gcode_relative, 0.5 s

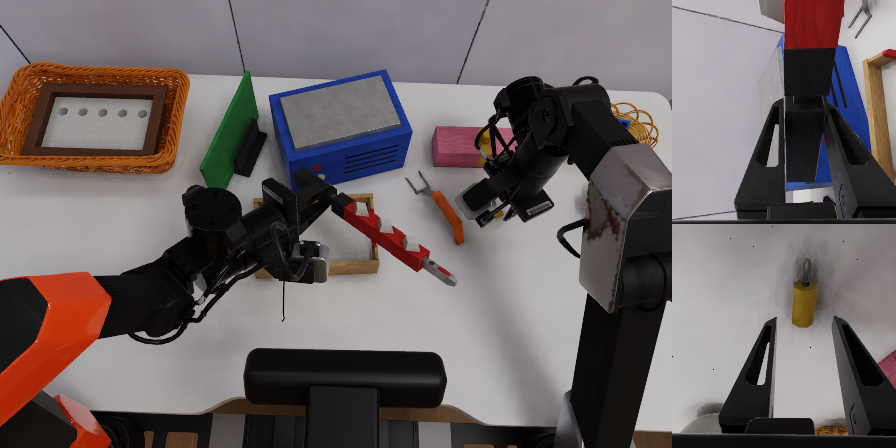R 381 -257 33, 0 0 -100, 86 50 0, 33. L 326 24 153, 65 -71 -27, -40 -3 -91, 22. Camera 18 8 744, 41 0 -91, 4 -100 2

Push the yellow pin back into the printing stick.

T1 G91 G1 X0.9 Y-1.0 Z-15.8 A0.0 B0.0 C0.0 S34.0
T2 G91 G1 X0.0 Y0.0 Z0.0 A0.0 B0.0 C0.0 S0.1
